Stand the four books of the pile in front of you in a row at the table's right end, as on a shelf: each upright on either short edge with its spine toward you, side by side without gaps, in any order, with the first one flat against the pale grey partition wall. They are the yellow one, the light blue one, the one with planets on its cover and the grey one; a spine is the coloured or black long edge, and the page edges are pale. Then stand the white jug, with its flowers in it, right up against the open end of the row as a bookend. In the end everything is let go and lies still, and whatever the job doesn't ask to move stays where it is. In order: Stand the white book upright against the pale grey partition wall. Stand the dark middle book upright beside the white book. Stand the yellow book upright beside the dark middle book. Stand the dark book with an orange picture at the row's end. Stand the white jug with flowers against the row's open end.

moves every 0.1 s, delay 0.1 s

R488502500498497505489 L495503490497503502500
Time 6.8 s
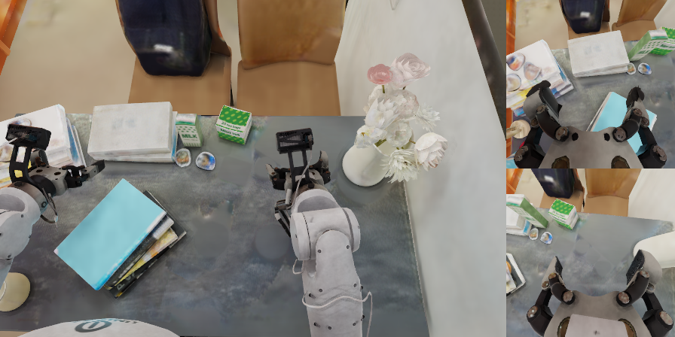C569 R521674323489561579599499515121e536666202 L399670324511560579599499486120e357650204

R475504500496494510489 L489506480493506504500
R459507500494490516473 L480509466488509507500
R447508500492487521479 L475511457486512509500
R441510498490486524470 L471513452485513510494
R441511498489485525480 L470514450484513510494
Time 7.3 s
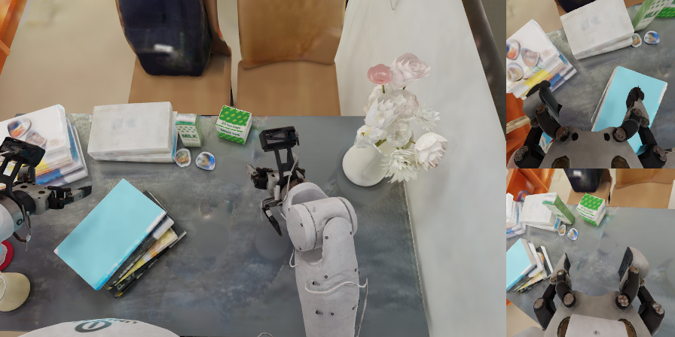C569 R499678322456561566590531531086e532667207 L390675307517576562594506468119e348641198

R446515495487485523481 L469514450483513510494
R451517493485486521490e497499522 L469513450483514511500
R456517491484487520494e502498522 L471517450484513510500e480462482
R462519489484487519500 L473520451485512509500e483462483
R464520489484487518500 L481532461489508507500
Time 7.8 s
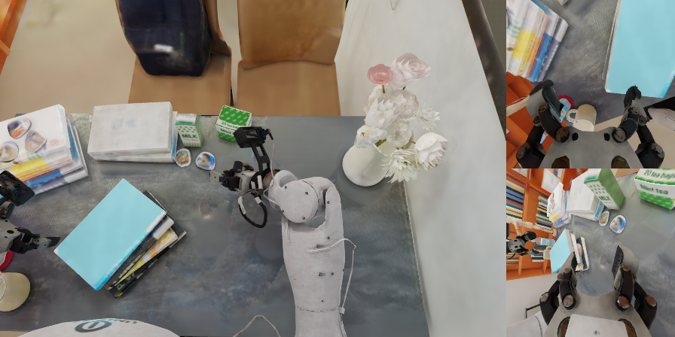C569 R475685318420548536560571537067e528666218 L376683283514593535582509444113e338627188

R463520489483488518500 L489542472494504504500
R462519489484488518500e501493529 L497540480497501500500
R463518488484487518500e502491533 L500531485
R473519490487489513500 L500517492
R478513494489492510500 L500507496
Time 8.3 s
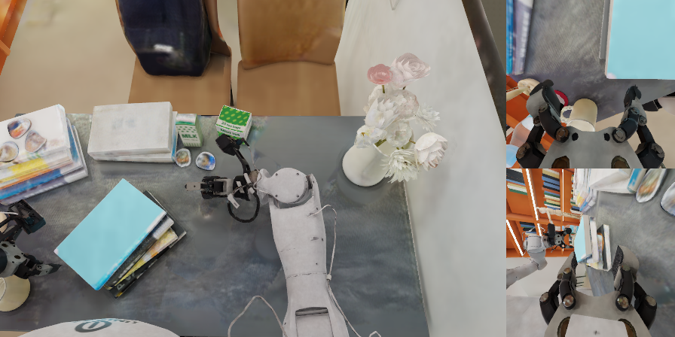C569 R457695312403525507526593525067e527664230 L373698275512595530580509441113e338623183

R487505498494496506500e499494516
R495501500e505497507
hold
hold
hold
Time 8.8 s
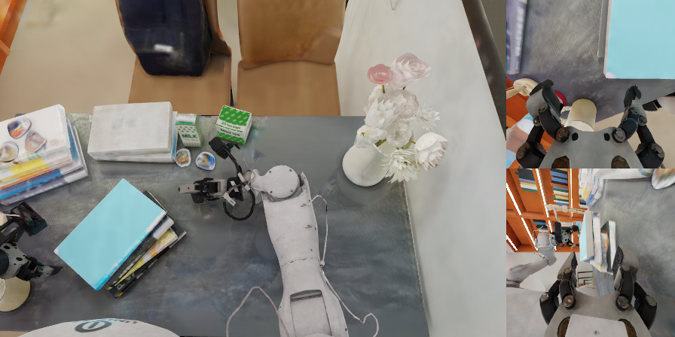C569 R453696311402520502520596520067e525662235 L373698274512595530580508441113e338623184

hold
L503503506
L506506512
L507504514
L507501512
L510499515
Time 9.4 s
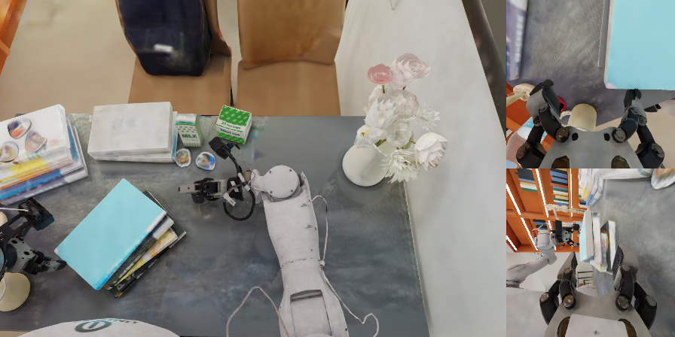C569 R453696311402520502520596520067e526662235 L375700278512595529580508440113e338626189

L513499519
L515498522
L516498523
L515498521
L513498518e500506522
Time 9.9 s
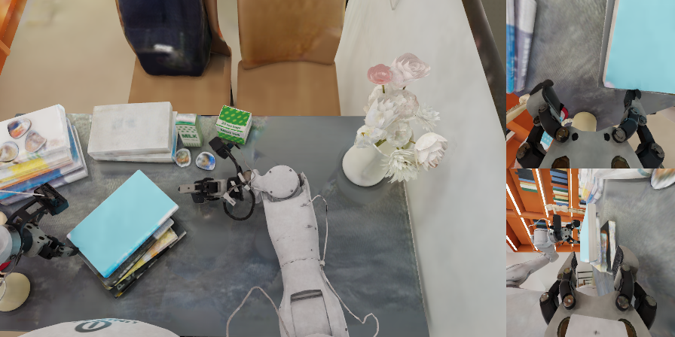C569 R454696311402520502520596520067e526662235 L382700287512595529580508440113e339632198

L507498510e497500514
L502498504
hold
hold
R491501501
R482503502500499500500
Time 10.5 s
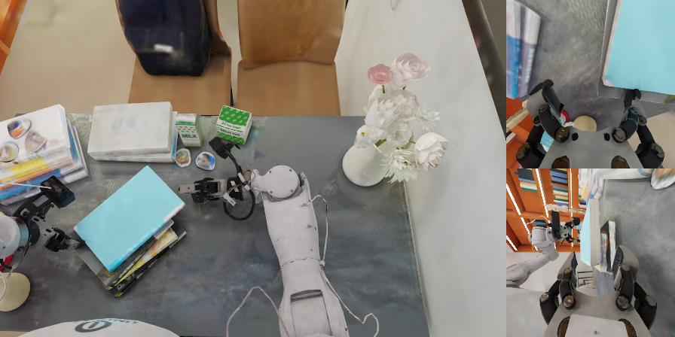C569 R453696312402520503521596521067e525662236 L384700290512595530580508440113e339633202

R475503501
R474502500500498500500e495495511
R476501498e499497507
R480501495
R483501495
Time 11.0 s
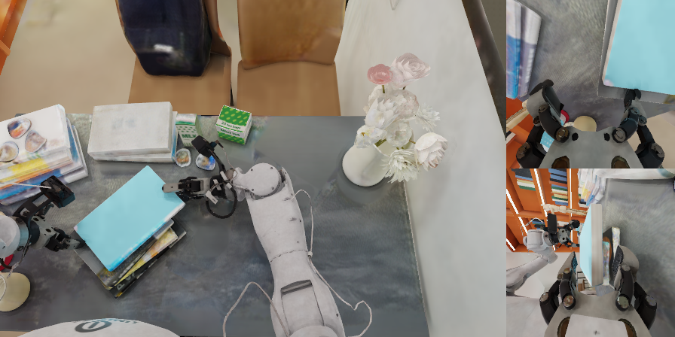C569 R442697312402521501520596521067e522661239 L384700290512595530580508441113e339633202

R481500495
R487496495499500500477
R494492496499500500477
R496481496500500500474e510502495
R495472495500500501486e512502494
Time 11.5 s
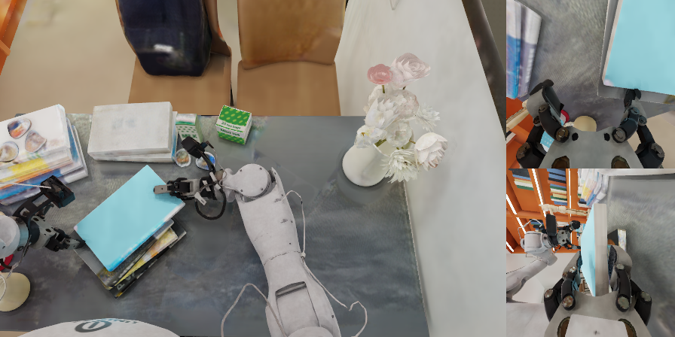C569 R437695311402521501521596521045e521661238 L384700290512595530580508441113e339633202

R494469493501499501483
R495472493500499501489
R497482495500499501468
R498492497501499500473
R499499498500500500476
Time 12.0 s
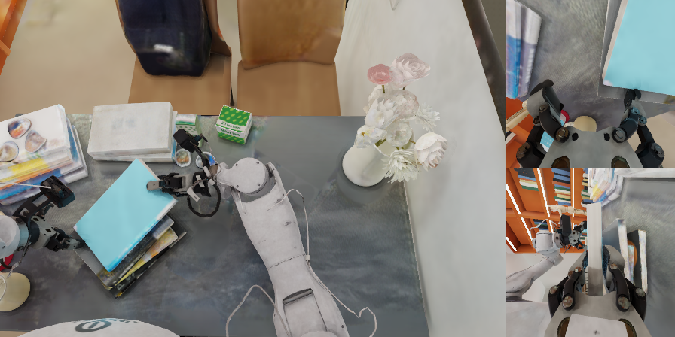C569 R436683310402521501520596521025e524662236 L384700290512595530580508441113e339633202

R499499498500500500476
R499500498499500500476
R499500498
hold
hold
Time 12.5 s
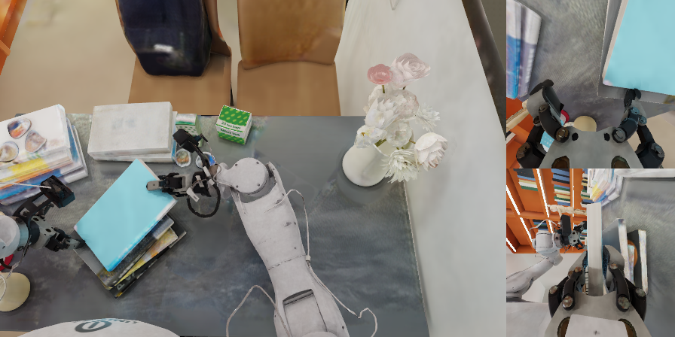C569 R436683310402521501521596521025e525662235 L384700290512595530580508441113e339632201

hold
R510492498500502500490 L495499492500503500500
R520485497500505500490 L489497484500505500500
R535475498501509501490 L481503474499506501500
R543468498502512501490 L479510470499506501500
R551468496502514499490 L485518477498504501500
R555471494502515498490 L492523488
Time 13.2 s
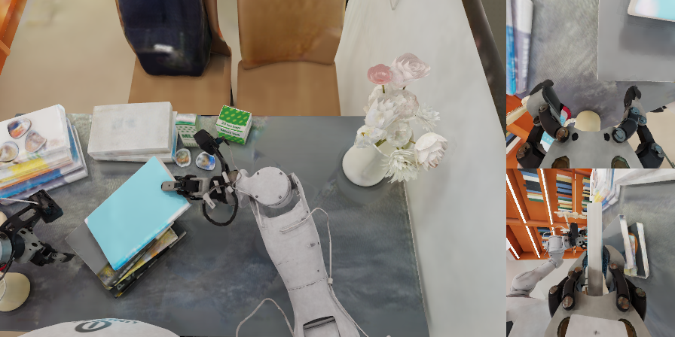C569 R452672306404522515525595517025e536664221 L377701281515594529574509433113e335624194

R560478492503516496490 L497516495
R563484490504517494490 L499506497
R566490489504517492490
R566491488504517492490
R567492488504517491490
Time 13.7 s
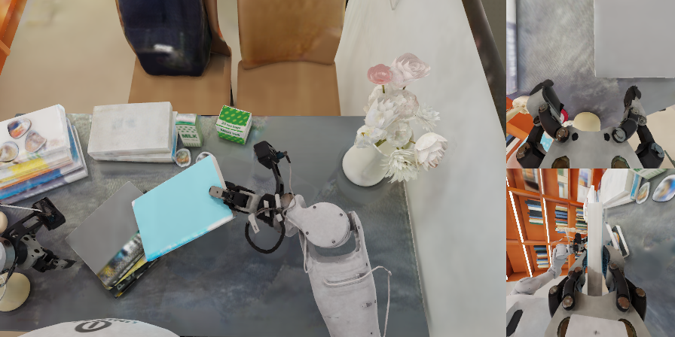C569 R483665301415530543539591513025e549660198 L377705280515595528574508433113e335624193

R567493487504517490490
R567494487504514487490
R566494486504512485490
R566494486505509481490
R566495485504507478490
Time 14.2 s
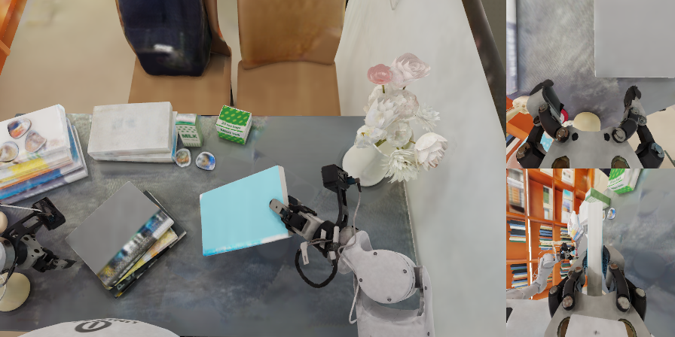C569 R515663292436545562562578508025e554650177 L377705280515595528574508433113e335624193

R565495487503505476490
R564494489503505476490
R564494492503505476490
R563494494503506477490
R562493495503506477490
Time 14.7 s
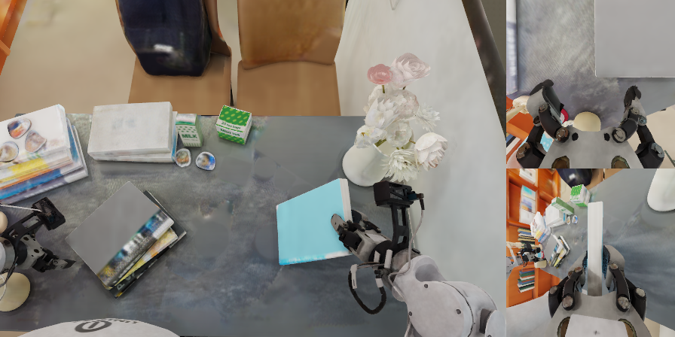C569 R547662286464564568589546503025e557642168 L377705280515595528574508433113e335624193

R561493495502505477490
R560494496501505478490
R560495496502506478490e506487493
R555497498502506481490e505489494
R550500499501507485490
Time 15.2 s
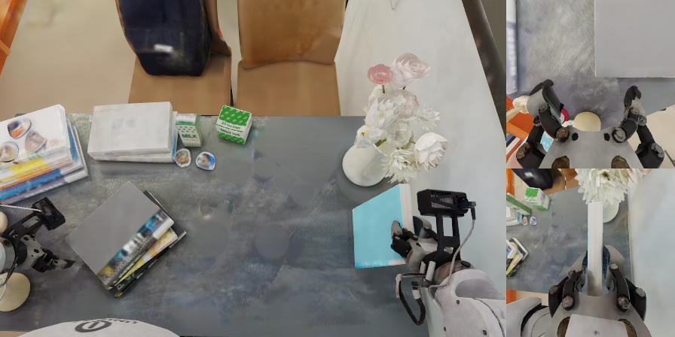C569 R575661282497572570599510495025e559638165 L377705280515595528574508433113e335624193

R540503503501506490490
R533506505501506494490
R518508505501503497490
R508508504
R502507503
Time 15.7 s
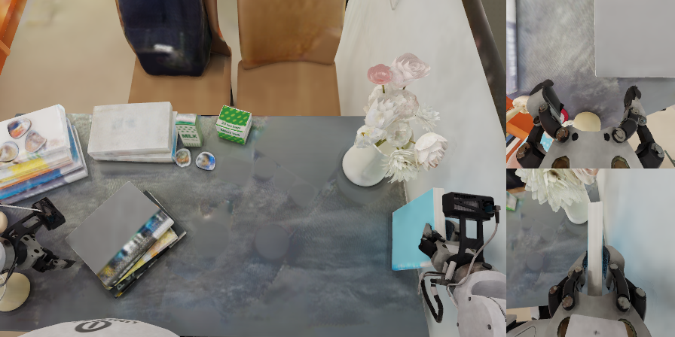C569 R588665282508572569599500488025e560637165 L377705280515595528574508433113e335624193

R503507502
R502503502
R502499502
R502498502
R502498502
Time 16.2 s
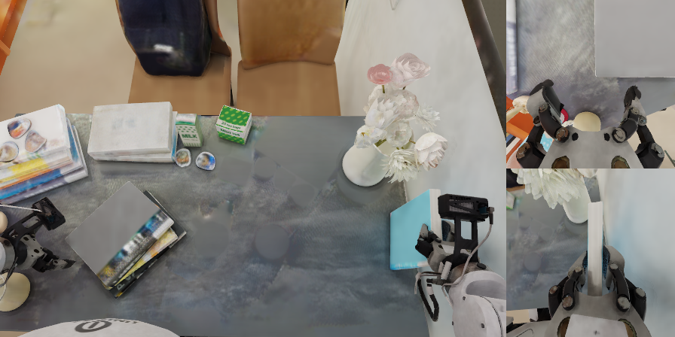C569 R588668282508572569599500488025e560637165 L377705280515595528574508433113e335624193

R502497502
R502498501
R502498501
R501498501
R501498501
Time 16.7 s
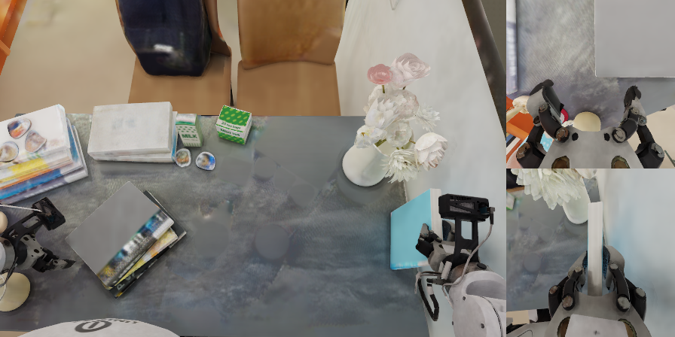C569 R588668283509571570599500488025e560637165 L377705280515595528574508433113e335624193

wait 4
R500502500 L506500506
R500504500 L512500511500499500500
R499504500500500500514 L514499515
R499502500499500501513 L513499514
R499502499499500501512 L514499517
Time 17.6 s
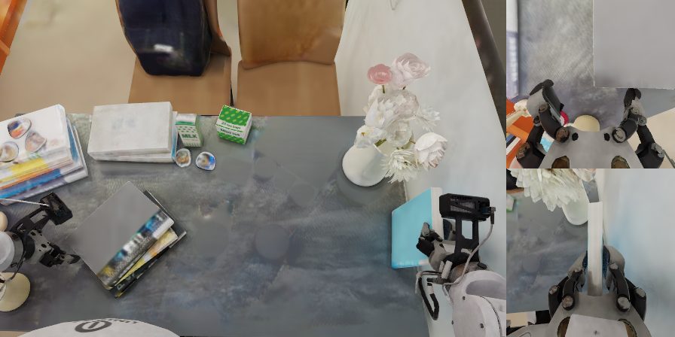C569 R589667283509570570599500488030e559637165 L380706283514595528574508434113e337628197

R499503498 L518499522
R500493505504501500500 L521498525
R501482513510500499500 L521498525
R501470522515500498500 L519497522
R502464525518500498500 L517497519
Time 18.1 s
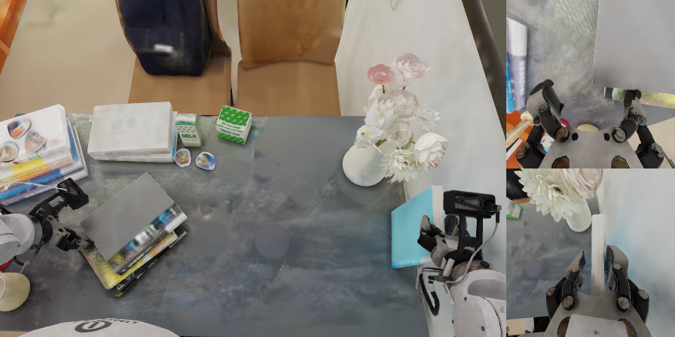C569 R589662287510563577599500487037e558639166 L388706292514595527574508434113e342636205

R488465525518497501500 L511498512
R475470523517495503500 L506499506e497497508
R452479519514490506500 L503499502e494493505
R437486514512487509500 L502499501
R430499511507486511505e484513503 L502499501
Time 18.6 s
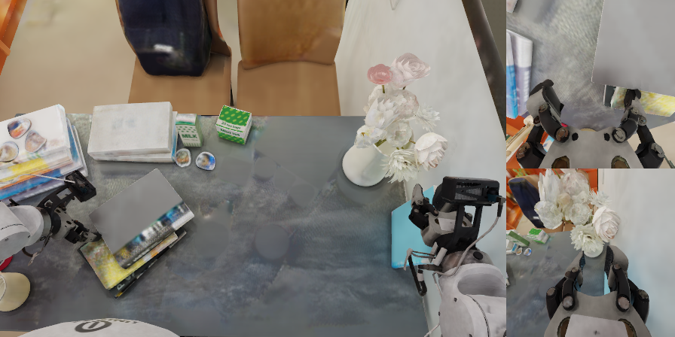C569 R577647299500538592600506497037e554645168 L391706295514595528575508434113e343638210

R430509509502485512505e488512506 L502499501
R431521507497485513510 L502499501
R434529505494486513508 L502499501e495494504
R434534504493486513512 Le494493504
R435534504493485513508
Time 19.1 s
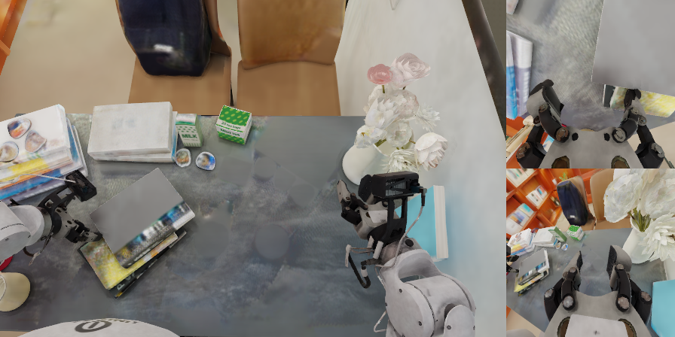C569 R540656304467535588593529523050e550650172 L391706296515595528575508434113e342637211

R435534504492485513512
R436533504492485513508
R436534503491485513511
R436534503490485513507e493518530
R436534505487485513506e491519537
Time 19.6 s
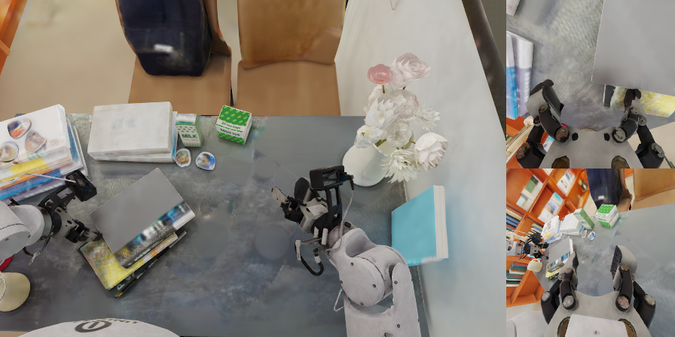C569 R508673306438535571575554539066e550655184 L391706296515595528575508434113e341636211

R436533506485485514500 Le495494503
R438532507483484514500 Le495494503
R438533507481483514500
R439532508481484514500
R439531508481484514500
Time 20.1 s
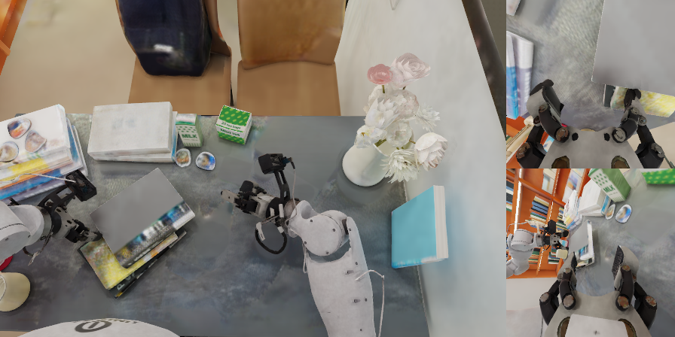C569 R478690310414532540546581535068e543663207 L391705296515595528575508434113e341635212

R442529507482485513500
R447527507483486511500
R460521505487489509500
R470514504490492507500
R485507503495496503500
